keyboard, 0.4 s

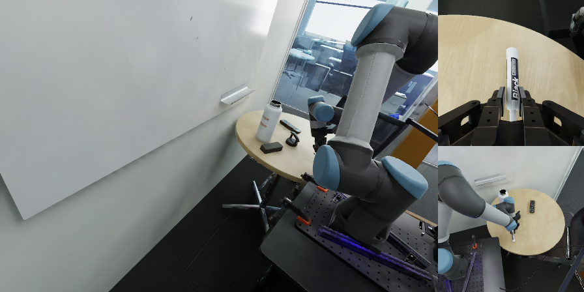R 659 559 898, 40 86 -31, -68 5 -73, 16. Camera 625, 12 56 82, 98 -20 0

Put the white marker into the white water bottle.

> a66 r63 w61 i17 e4 j13 x16
